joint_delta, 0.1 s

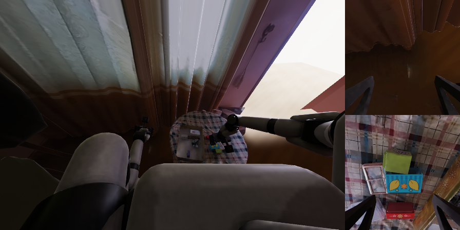R joints -42 47 -68 -78 -94 -50 -19, 411 -262 78, 0 0 -100, -20 98 0, 82. L joints 17 16 2 -109 -4 42 -3, 529 283 78, 71 14 -69, -3 -97 -22, 89. Torso joints 508. Base. Camera 65 61 722, 70 0 -72, 0 -100 0

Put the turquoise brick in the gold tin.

R500500499500497500504501 L500500500500500500500501 B500500500
